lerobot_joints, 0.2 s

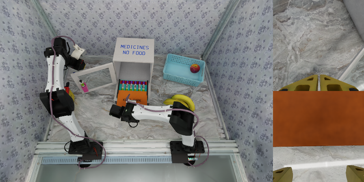R joints 71 110 81 -56 19 74, 172 34 84, 34 -2 -94, -6 -100 0, 54. L joints 10 111 116 -73 22 35, 446 333 249, 42 -28 -86, -48 -88 5, 0. Camera -161 -1 978, 50 0 -86, -1 -100 0
{"right_j1.pos": 71.3, "right_j2.pos": 109.7, "right_j3.pos": 81.2, "right_j4.pos": -55.7, "right_j5.pos": 18.9, "right_j6.pos": 73.7, "right_grip.pos": 58, "left_j1.pos": 9.8, "left_j2.pos": 110.5, "left_j3.pos": 116.4, "left_j4.pos": -72.7, "left_j5.pos": 21.7, "left_j6.pos": 35.4, "left_grip.pos": 0}

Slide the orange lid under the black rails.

{"right_j1.pos": 71.4, "right_j2.pos": 109.2, "right_j3.pos": 81.8, "right_j4.pos": -56.5, "right_j5.pos": 19.0, "right_j6.pos": 73.2, "right_grip.pos": 59, "left_j1.pos": 9.7, "left_j2.pos": 108.1, "left_j3.pos": 116.7, "left_j4.pos": -72.0, "left_j5.pos": 22.7, "left_j6.pos": 37.7, "left_grip.pos": 0}
